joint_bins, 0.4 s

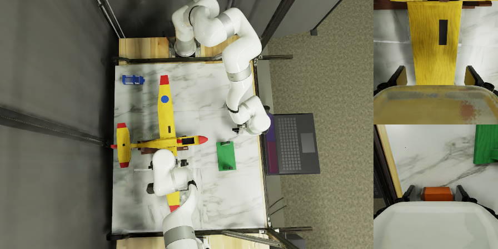R joints 32 37 -80 0 43 213, -304 -38 13, 0 0 -100, 100 -6 0, 73. L joints 13 -4 -50 -1 59 190, 91 134 157, -1 9 -100, -100 -6 1, 88. Camera 16 134 1284, -1 -17 -98, -100 3 0

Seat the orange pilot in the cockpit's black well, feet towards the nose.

128 128 128 128 128 128 94 128 128 128 128 128 128 255
